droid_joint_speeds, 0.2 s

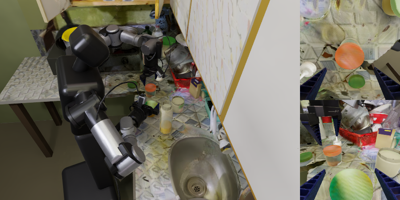R joints -30 -68 69 -136 56 36 11, 358 -39 109, 73 67 -12, 68 -74 0, 103. L joints -98 51 -73 -82 97 91 104, 426 130 124, 0 0 -100, -94 -35 0, 102. Camera 14 -867 986, 27 67 -69, 92 -38 -1

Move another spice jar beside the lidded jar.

[0.06, 0.02, -0.06, -0.02, -0.08, -0.01, -0.10, 0.00, 0.00, 0.00, 0.00, 0.00, 0.00, 0.00, 0.00, 0.00]
